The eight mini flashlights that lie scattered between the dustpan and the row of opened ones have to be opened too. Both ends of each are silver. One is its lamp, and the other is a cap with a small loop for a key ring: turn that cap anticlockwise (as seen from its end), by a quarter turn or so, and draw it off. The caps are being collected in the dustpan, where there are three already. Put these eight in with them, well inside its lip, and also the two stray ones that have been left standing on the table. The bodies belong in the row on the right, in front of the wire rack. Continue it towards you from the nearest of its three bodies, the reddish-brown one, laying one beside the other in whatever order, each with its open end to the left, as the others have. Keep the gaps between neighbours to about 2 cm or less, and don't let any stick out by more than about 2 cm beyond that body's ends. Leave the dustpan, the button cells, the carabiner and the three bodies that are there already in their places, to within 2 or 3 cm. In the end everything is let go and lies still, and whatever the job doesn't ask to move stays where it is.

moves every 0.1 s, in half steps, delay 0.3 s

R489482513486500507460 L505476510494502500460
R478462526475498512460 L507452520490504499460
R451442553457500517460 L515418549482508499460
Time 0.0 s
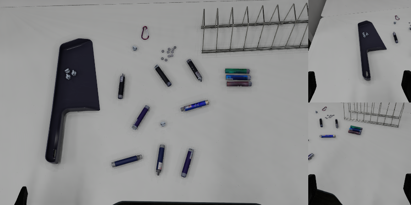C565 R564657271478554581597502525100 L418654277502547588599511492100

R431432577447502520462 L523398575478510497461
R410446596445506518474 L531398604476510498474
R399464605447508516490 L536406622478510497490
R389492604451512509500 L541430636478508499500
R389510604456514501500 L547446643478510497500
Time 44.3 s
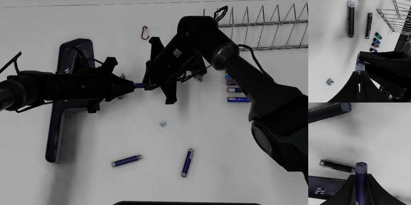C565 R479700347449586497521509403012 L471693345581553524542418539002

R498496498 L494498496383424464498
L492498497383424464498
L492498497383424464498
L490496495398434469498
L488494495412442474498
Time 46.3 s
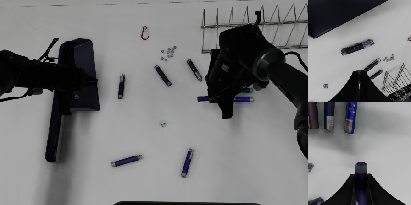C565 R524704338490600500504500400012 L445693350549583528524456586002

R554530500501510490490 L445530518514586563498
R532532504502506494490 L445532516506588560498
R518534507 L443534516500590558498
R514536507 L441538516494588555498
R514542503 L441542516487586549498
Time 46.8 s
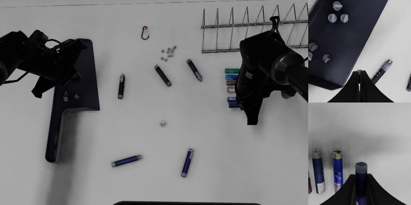C565 R538708336501600498494498400012 L435697355524595521583468547002

R514542501 L453544511488564535498
R514540501 L466544506490544525498
R514532503 L482540499493524512498
R514526503 L492536499494512506498
R514518503500500496514 L496534498498504502498
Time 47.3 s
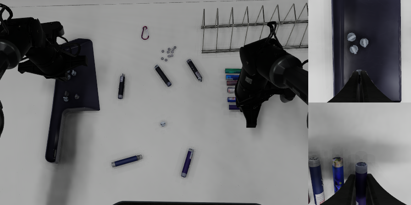C565 R538713336501600499494499400012 L425704358504600509600497498002

R514514503500500496507 L498532500
R514500503 L498528500
R512486501 L498528498
R501468492498492498500 L498524496
R489450483500482498500 L498520496
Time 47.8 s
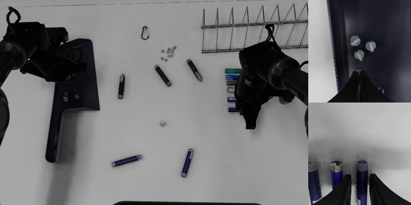C565 R538715336501600500494500400019 L424710358502600508600499495002

R457448455500454498508 L498516496498502500514
R425452429500426500508 L500512496498502500511
R408468408498406498505 L498500496498502500507
R406480404496398498500 L498488496
R407488404496396498500 L500474496
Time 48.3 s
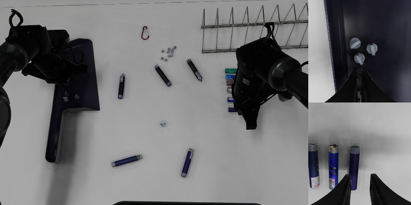C565 R532706330501600500512500401026 L424712358502600508600499494013

R410492406498394500500 L500460498
R410496408498398500500 L498454498500500500517
R408500408498402500500 L498456498500500500517
R427510431498424500500 L498472498500500500509
R449518449498446500500 L498486498
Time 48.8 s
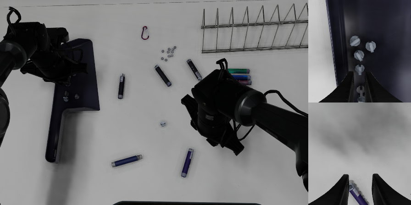C565 R511702311500600500575499434027 L424707358502600507600499494021

R474518478500472500500 L498494498
R492516497500486498500 L498496498
R500514504 L498496498
R502512506 L498496498
R502510506 L498496498
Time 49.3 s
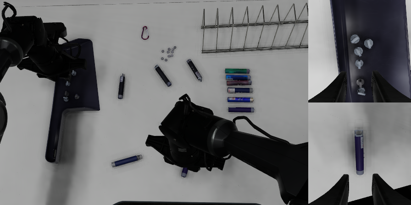C565 R500703299500600498594500465027 L424704358502600507600499494029

R502510506
R502510506
R502510506
R503510508
R502510506
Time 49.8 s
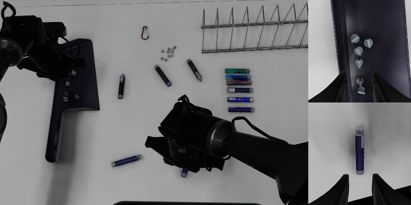C565 R500703299500600498594499466027 L424704358502600508600499494029

R502508506
R500506506
R500506506
R500506506
R500506506
R500506506
R500504506
R500502506
R500500506
R500500504
R500500504
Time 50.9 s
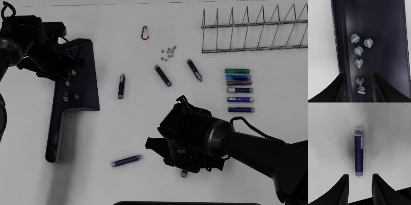C565 R500704299501600497594498467027 L424704358502600508600499494029

R500498504
R502500504
R502500504
hold
R502526506
R505552508
R507570508
R508574503
R508560501
R506544500
R504524500500500500473
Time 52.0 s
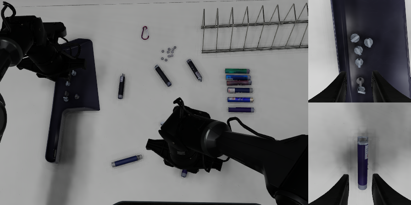C565 R500713301500600498594499467027 L424704358502600507600499494029

R506520498500502498473
R512518493498502496487
R511518491498502496489
R508494499498500496489
R504472506498498496489
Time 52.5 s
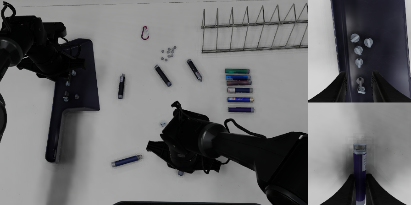C565 R499716302499600499594501467012 L424704358502600507600499494029

R492462525496468506490
R479454545497438516490
R469458554500414526490
R465466552502406530490
R467480546506404530490
R467486544510404529490
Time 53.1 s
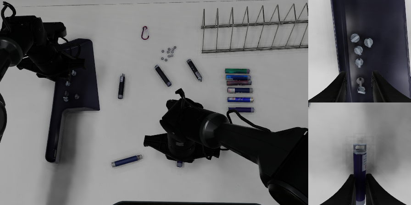C565 R496711309492600498599508493012 L424704358502600507600499494029

R467488542514404531490
R467488542518404533490
R465488544524406534490 L521492487505500490500
R465488544528408536490 L544484471509500477500
R463488547532410536490 L583474452517494449500
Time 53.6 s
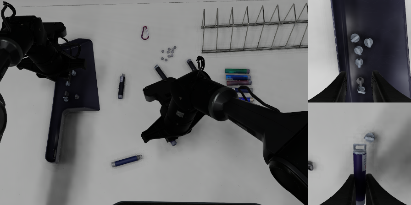C565 R490708320474596494578525558012 L424704358502600507600499494029

R461488551537410538490 L615464444521490424500
R460488555538416536490 L630462441518486405500
R458488555540420535490 L633462443509486397500
R463490545534438528490 L631468451500492402500
R468490534526454522490 L629472457492498410500
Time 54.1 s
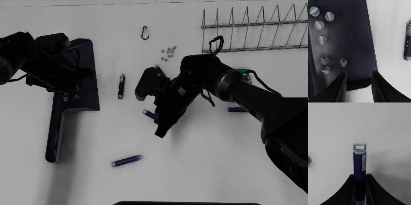C565 R483708331455589492521519596012 L440699345536592513593464496029

R481492517513474515490 L610486471490504435500
R488490505503488510490 L591502480489508455500
R494490496498496506490 L564512492494508476500
R494490494 L546516497497506486500
R496490494 L528510504499504492500
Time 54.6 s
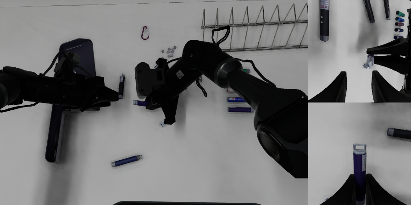C565 R478708338446584492488502599012 L462695337578562512562422501029

R496492494 L516502507
R496492494 L511498507
R496492494 L508498505
R496492494 L508498505
R496492496 L508498505
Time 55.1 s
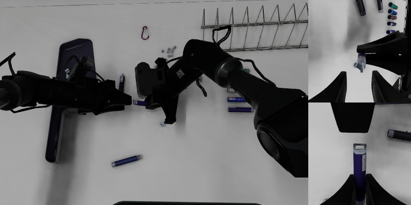C565 R478708338446584492488502599012 L467698336580559508559419500029

R498492496 L508498505
R498494496 L508500505
R498494498 L508500503
R500494498 L506498504
R500494498 L506498504
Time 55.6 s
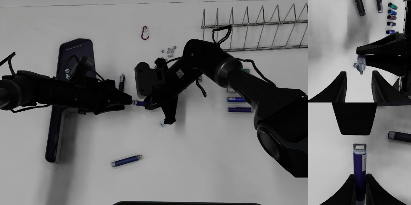C565 R478708338445583491488503599012 L467698336581558508559419500029

R500494498 L506498504
R500494498 L506498502
R500494498 L506500502
R500496498 L504500502
R500496500 L504500502
L504500502
L504500502
L504500502
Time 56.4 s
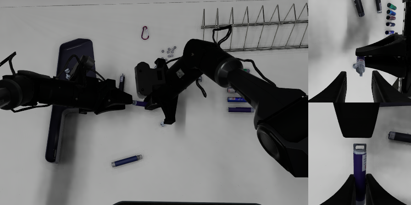C565 R478707338445583490488504599012 L467698336581558508558419500029

L504498502
L504498502
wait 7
L506504502486490501500
L510508501474482504500
L514510501466476504500
L512512503466474506500
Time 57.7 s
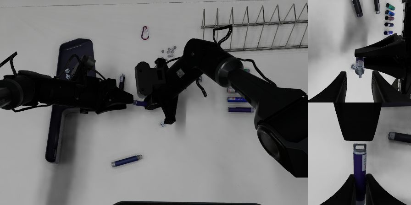C565 R478707338445583490488503599012 L468697337582557508557418500029

L504510504478482505479
L498508504488490505479
L494506504496496504490
L496504504
L496504502
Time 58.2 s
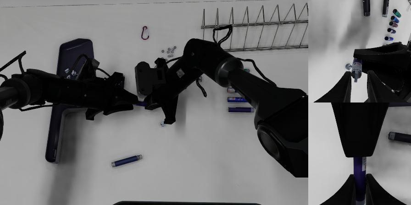C565 R478707338445583491488503599012 L471699337580559507557421524008

L494504502
L494504502
L496504502
L496502502
L496504500
L496504500
L494504500
L494504502
L496504502
L496504500
L494504500
L496504500
L496504502
L496504500
L494504500
L496504500
L496504500
L494504500
L494504500
L496504502
L496504502
L494504500
L496504500
L496504500
L494504500
L494504500
L498506502
L500508502
L504510502
L506512502
L506512502
L504510502
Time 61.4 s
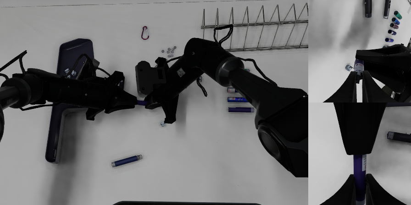C565 R478707338445583491488503599012 L471699337580560507557421524007

R496498498 L502508500500500502493
R496496498 L502508500500500502493
R496496496 L502506500
R494496496 L502506500
R496496496 L502506500
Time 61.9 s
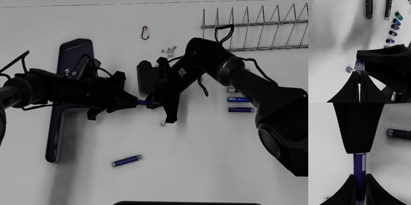C565 R479708339445583491489504599012 L472700337580560508557421524003

R494496496 L498504498478482499498
R494496496 L496502498458466497498
R494496496 L494500498423442493498
R494496496 L492500499403426490498
R496496496 L492498499391416489498
R496496498 L492498499387412489498
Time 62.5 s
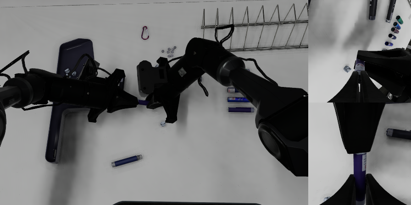C565 R479708339445583491489504599012 L472699337580560508551426545002

R496496498 L490498499385412490498
R496496498 L488498497385412490498
R498496500 L486496497403424492498
R496496498 L484494497418436495498
R500498500 L478488495450460497498
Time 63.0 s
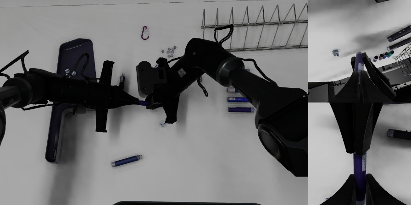C565 R478708338445583491489504599012 L471699338580559509500486599002

R504500502 L470482496474480500498
R534500500504502494490 L452478501501494510498
R564500498505504486490 L434476508515500519498
R616504492508506469490 L413488524537516540498
R652504494511510457490 L404502534552532559498
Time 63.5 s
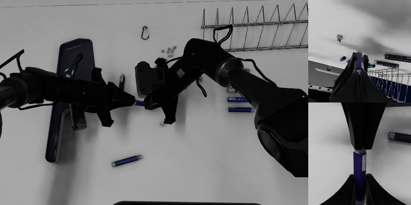C565 R478707338445583491488503599012 L469698338579560508474521594002

R676504496512514445490 L404510540557552570498
R682504496512514439490 L405510544555562577498
R684506492506516437490 L409512544545570575498
R686508488502516440490 L413514542539578576498
R668514487497518448490 L415518542527584572498
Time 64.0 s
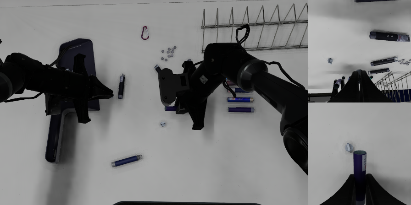C565 R504705333470595497492501600012 L453697343558581513497486599002

R649516486495518458490 L414524538515588571498
R610524489494516472490 L412530536502586566498
R580528491497512480490 L410532538494584561498
R548534495497508488490 L426536531493564545498
R528536498500504494490 L443538522492544533498
